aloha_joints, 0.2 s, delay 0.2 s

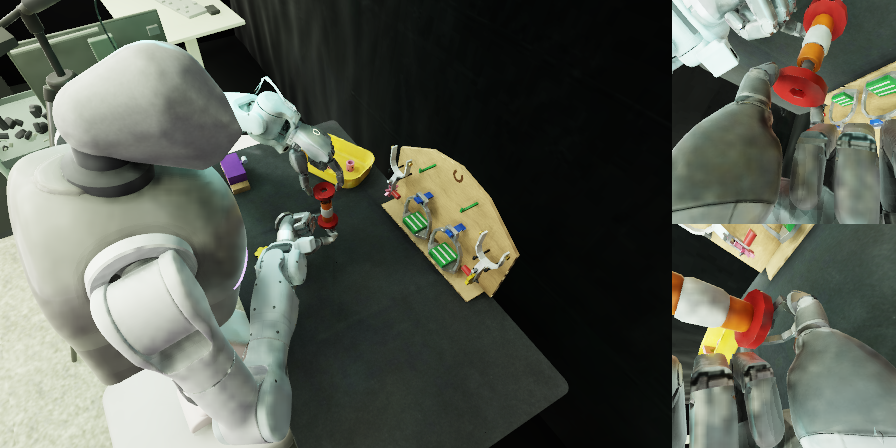R joints 20 -26 32 104 96 1 9, 407 38 98, 100 1 -7, 0 -100 -9, 64, tips -57 -60 202, -56 -139 201, -27 -79 96, -7 -82 91, 12 -87 82. L joints 58 -53 34 118 -96 32 -19, 407 55 226, -4 -31 -95, 95 -30 5, 56, tips -57 62 197, -56 130 198, -26 79 97, -7 82 92, 11 86 82. Camera 86 -554 926, 32 54 -78, 86 -51 0
[1.016, -0.921, 0.600, 2.051, -1.677, 0.560, -0.331, 0.58, -0.057, 0.062, 0.197, -0.056, 0.130, 0.198, -0.026, 0.079, 0.097, -0.007, 0.082, 0.092, 0.011, 0.086, 0.082, 0.345, -0.457, 0.566, 1.809, 1.680, 0.019, 0.164, 0.67, -0.057, -0.060, 0.202, -0.056, -0.139, 0.201, -0.027, -0.079, 0.096, -0.007, -0.082, 0.091, 0.012, -0.087, 0.082]

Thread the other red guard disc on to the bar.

[1.008, -0.919, 0.591, 2.044, -1.692, 0.546, -0.322, 0.13, -0.057, 0.062, 0.197, -0.056, 0.130, 0.198, -0.026, 0.079, 0.097, -0.007, 0.082, 0.092, 0.011, 0.086, 0.082, 0.344, -0.457, 0.566, 1.809, 1.680, 0.018, 0.165, 0.22, -0.058, -0.059, 0.202, -0.056, -0.138, 0.201, -0.027, -0.079, 0.096, -0.007, -0.082, 0.091, 0.012, -0.087, 0.082]
